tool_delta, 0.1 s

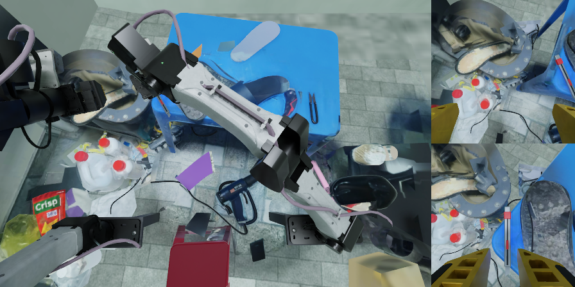R -174 487 317, -36 81 46, 85 8 52, 25. L -337 430 238, -13 81 57, 98 0 21, 93. Camera 609, 0 96 28, 100 -1 0

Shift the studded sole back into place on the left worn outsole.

R499499502500500500501 L500500500500500500501
